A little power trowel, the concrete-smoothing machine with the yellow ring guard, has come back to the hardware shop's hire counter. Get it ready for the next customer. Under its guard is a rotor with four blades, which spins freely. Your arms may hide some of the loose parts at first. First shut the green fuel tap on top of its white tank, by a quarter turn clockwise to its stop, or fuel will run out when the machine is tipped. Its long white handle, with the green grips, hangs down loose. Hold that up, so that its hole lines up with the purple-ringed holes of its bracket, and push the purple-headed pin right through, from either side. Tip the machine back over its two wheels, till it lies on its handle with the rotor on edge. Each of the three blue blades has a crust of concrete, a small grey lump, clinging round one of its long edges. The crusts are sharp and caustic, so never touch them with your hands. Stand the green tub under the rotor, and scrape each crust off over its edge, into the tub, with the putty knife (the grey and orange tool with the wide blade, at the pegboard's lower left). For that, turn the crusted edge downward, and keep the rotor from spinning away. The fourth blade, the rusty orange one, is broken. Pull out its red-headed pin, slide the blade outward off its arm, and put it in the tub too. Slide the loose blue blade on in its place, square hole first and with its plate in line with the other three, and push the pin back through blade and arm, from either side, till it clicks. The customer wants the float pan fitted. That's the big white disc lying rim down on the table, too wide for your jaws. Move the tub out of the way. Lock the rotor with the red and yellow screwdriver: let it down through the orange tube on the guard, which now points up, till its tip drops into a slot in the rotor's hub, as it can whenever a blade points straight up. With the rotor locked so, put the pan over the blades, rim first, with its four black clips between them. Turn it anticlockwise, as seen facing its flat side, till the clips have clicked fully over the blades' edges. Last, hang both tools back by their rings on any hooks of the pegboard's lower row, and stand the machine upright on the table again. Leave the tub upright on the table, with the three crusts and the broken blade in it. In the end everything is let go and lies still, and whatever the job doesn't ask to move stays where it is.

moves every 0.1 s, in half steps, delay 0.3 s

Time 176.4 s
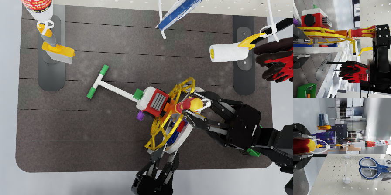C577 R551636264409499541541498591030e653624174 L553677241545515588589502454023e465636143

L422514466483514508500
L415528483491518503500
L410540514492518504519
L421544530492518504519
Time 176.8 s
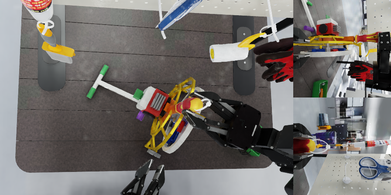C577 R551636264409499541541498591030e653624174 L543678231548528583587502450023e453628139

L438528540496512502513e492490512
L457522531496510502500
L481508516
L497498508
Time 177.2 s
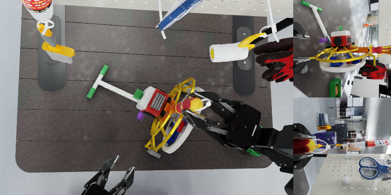C577 R551636264409499541541498591030e653624174 L525686233557535574579501438040e445620141

L507494500
L507494500
L507494500
L507496500
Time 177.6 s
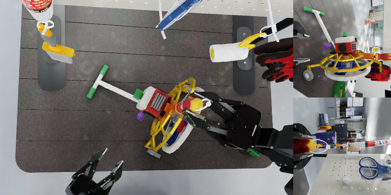C577 R551636264409499541541498591030e653624174 L521688236559536572577502436041e444619142

L507494500
L507494500
L507496500
L507494500
L509494501
L507496500
L507496500
L508496498
L508494498
L510494500
L509494501
L508496498
L508496498
L508496498
L510494500
L510494500
L507496500
L506498499
L506498499
R498490499 L479508524498494499500
R498478499 L450520548496488499500
R497460501 L432528574497484501500
R496444502 L429534589496482502500
R498420503 L450538601496480502500
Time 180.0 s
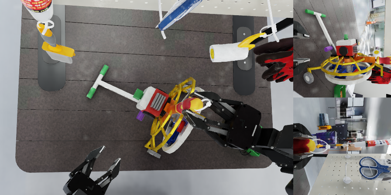C577 R551636264409500542542499591030e654623175 L515691240556538573579501439041e446621144

R501408503 L471540609497482501500
R501400503505500503490 L492530589497488498500
R501402506 L495520571497490501500
R499408509506504502490 L500508539500494500500
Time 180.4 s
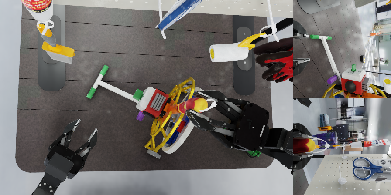C577 R550625263409501541541500591030e657620176 L504700259546541579586501449041e452626151

R496412512506508502490 L507500515
R475446533503526499490 L506500502
R454474556504544498490e440530524 L509498501
R445500545501550498490e422548519 L507496500
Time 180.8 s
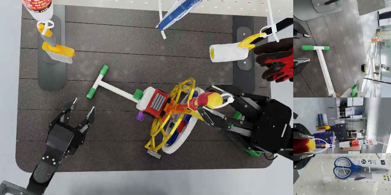C577 R550610264410501543543500590030e657617179 L502703268541542581589501454041e459629157

R454512539500556500490 L507496500
R457524534501556498490 L507498500
R452530530499556497490 L509496501
R458534532497552498490 L507498500
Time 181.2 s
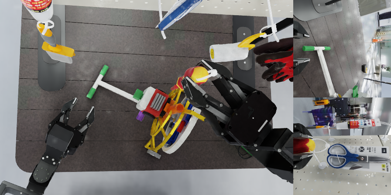C577 R543610275430504571571497571030e647621183 L502703268541542581589501454041e459630157

R458534529498546499490 L507498500
R472538527500528500490 L507498500
R478540519499508502490 L507498500
R497522515 L507498500
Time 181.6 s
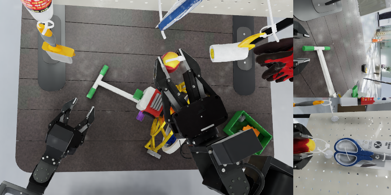C577 R535618282464506593593495536030e627629185 L502703268542542581589501454041e459630157

R499500504e502492508 L507498500
R501490503e505492511 L507498500
R504488505 L504498501
R502488504
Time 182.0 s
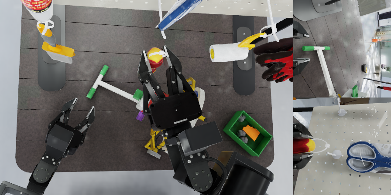C577 R531625285471508595595495529030e618630185 L503703268542542580589501453041e459630157

R502488504
R502488504
R502490504
R502490504
R502492504
R502492504
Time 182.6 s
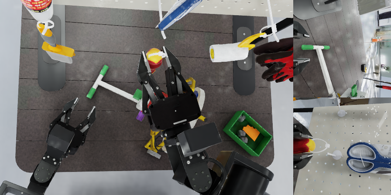C577 R532625285471507596596494529030e619629186 L503702268542542580588501453041e459630157

R502492504
R502494501
R502496501
R502496501
R502496501
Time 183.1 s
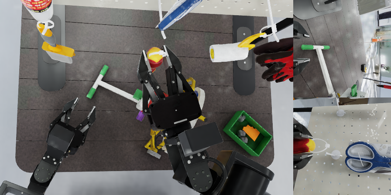C577 R532625285471507596596495529030e619629186 L503702268542542580588501453041e459630157

R502496501
hold
hold
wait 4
R500500507
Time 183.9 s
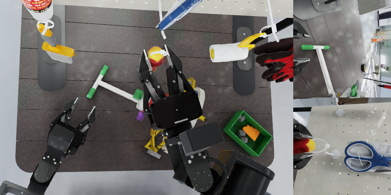C577 R532624285472506596596495529030e619629186 L503702268542542580588501453041e459630157

R501500513
R500500514
R500500514
R500502514e505482521
R500502514e507480522
R500504514
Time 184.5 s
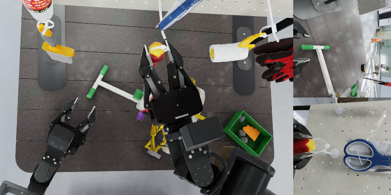C577 R532624288472506596596495529030e619628187 L503702268542542580588501453041e459630157

R498508513
R497506508
R497506508e503486514
R496506512e503484517
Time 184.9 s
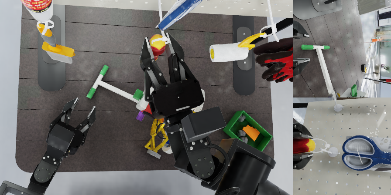C577 R532624291472506596596495528030e619625190 L503702268542542580588501453041e459630157

R500508514
R499510512
R495508507
R497506508
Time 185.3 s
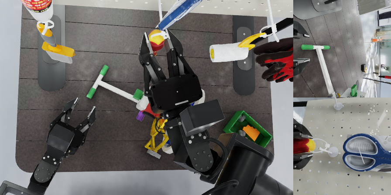C577 R533624293472506596596495528030e619624192 L503702268542542580588501453041e459630157

R498504511e500484514
R498504513e500480517
R498504513
R500510507
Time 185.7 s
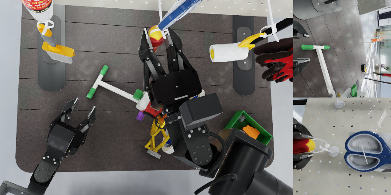C577 R532625295472506596596496529030e618623193 L503702268542542580588501453041e459630157

R496516502
R497516501
R497518498
R497518498e503492507
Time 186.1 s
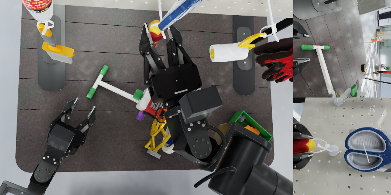C577 R532626298472506596596495528030e618621195 L503702268542542580588501453041e459630157

R497518498e502490508
R500514500
R501516498
R500500500500500500490
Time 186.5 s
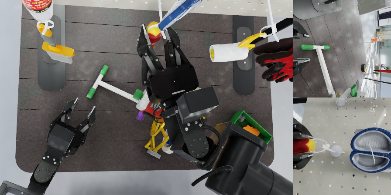C577 R532628297472506596596496528030e618620195 L503702268542542580588501453041e459630157

R500500500
hold
hold
R500502500500500500527 L510514521
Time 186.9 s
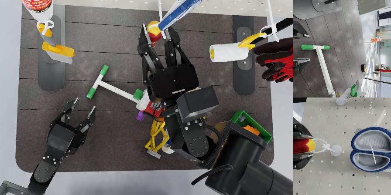C577 R532628298472505596596496528030e618620196 L503702268542542580588501453041e461630158

R500502500500500500527 L518526541
R500502500500500500521 L520528545
R500502500500500500506 L515528542
R509502470 L514526536499500502495
R518500439e550506488 L515522532499500502495
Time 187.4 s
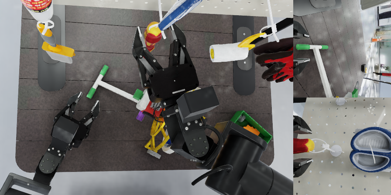C577 R532627298472505596596496528055e619620196 L506706275542542580588500453041e467632164

R527504414e566510478 L506514519499500502460
R531500405 L501506506500500500462
R563498415494496498500 L496502499502500501476
R592494430491494499500 L498502496499500502487
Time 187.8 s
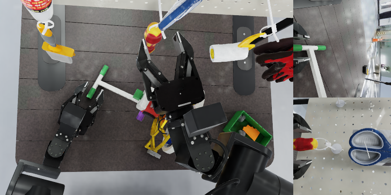C577 R536626288473505596596496527056e628620193 L510710281542542580588500453024e476633171

R613486442493496500500 L499502497499500502487
R611484441493496500500 L499502497500500500487
R607486443493496500500e605472429 L498502499
R603486445493498500500e597466423 L498502499
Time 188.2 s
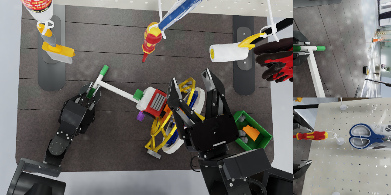C577 R550625274470509595595497530056e645620186 L509710281542542580589500453014e477633172

R581492456494498501500 L499504497
R559492468497498501500 L499504497
R530500482 L499502497
R507502493 L499502497
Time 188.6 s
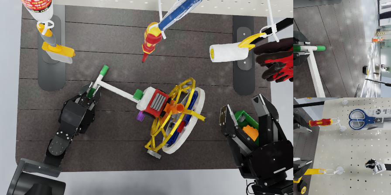C577 R572622264468513594595499532056e665613174 L509710281542542580589500453014e477633172

R498502496
R498502496
R499502497
R499504497
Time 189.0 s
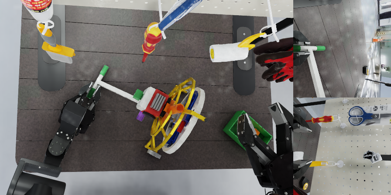C577 R577621260467514594594499533056e671609169 L509710281542542580589500454014e476633171

R499504497
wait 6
L497488498504500508490
L494474498507500515490
L494454498511500520490
L492444497513500523490
L493430495515500527490
L496422495517498531490
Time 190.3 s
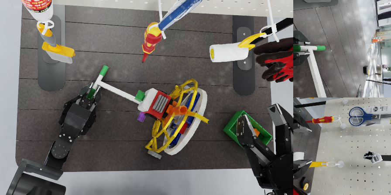C577 R577621260467514594594499533056e672609169 L509706280538542582588510454014e470632168

L503416492521498534490
L508416488519498535490
L515418486519498535490
L517418485519500535490
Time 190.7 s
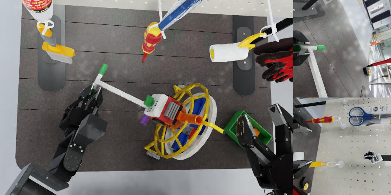C577 R577621260467514594594499533056e672609169 L509692278528540587583535457014e460628164

L523420484519500535490
L524422483521498536490e497498501
L532430481522498539490e509506504
L537436477520498538490
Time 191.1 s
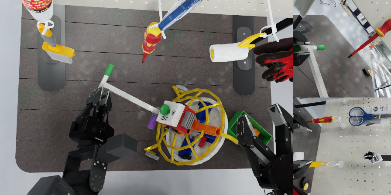C577 R577621260467514594594499533056e672609169 L513679274519536592573557463014e455624162

L544442475520498538490
L544448475520498538490
L547456474519498535490
L544462475518498534490
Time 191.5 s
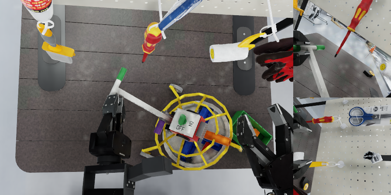C577 R577621260467514594594499533056e672609169 L522664268508525597550583475014e458625165

L543470476515498532490
L539474478514498529490
L537480482512500525490
L532484485511500522490
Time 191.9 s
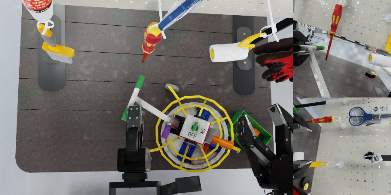C577 R577621260467514594594499533056e672609169 L530657262503515599531594485014e464628170

L521490490509498518490
L516492491508496517490
L512494494507496515490
L512496496506498512490
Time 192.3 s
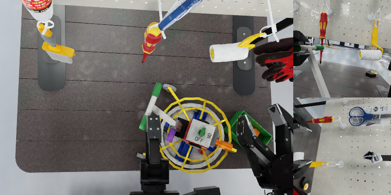C577 R577621260467514594594499533056e672609169 L539654257501506600514599494014e473630175

L511496495505498513490
L511496495505498513490
L503500495504496508490
hold
